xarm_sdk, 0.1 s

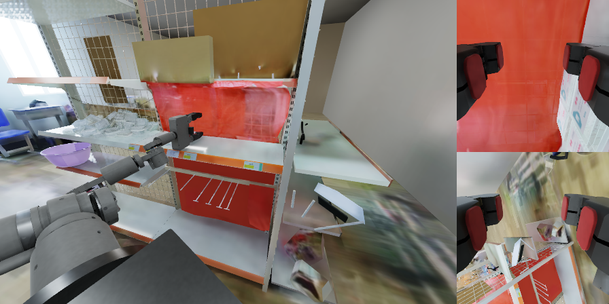R 256 -511 140, 77 -1 -64, -64 4 -77, 106. L 773 860 89, 92 40 -7, -8 2 -100, 106. Base. Head 40 26. Camera 116 30 376, 68 59 -43, 65 -76 0
right.set_servo_cartesian([255.6, -511.4, 139.8, -129.5, 1.3, -91.7])
right.set_gripper_position(850)
left.set_servo_cartesian([772.9, 859.6, 89.1, -93.8, 2.9, -66.8])
left.set_gripper_position(850)
base.move(0.0, 0.0, 0.0)
head.move(40.1, 25.8)

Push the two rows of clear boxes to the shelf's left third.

right.set_servo_cartesian([255.6, -511.4, 139.5, -129.6, 1.3, -91.7])
left.set_servo_cartesian([767.8, 871.5, 88.4, -93.9, 2.9, -66.7])
base.move(-0.2, 0.2, 0.0)
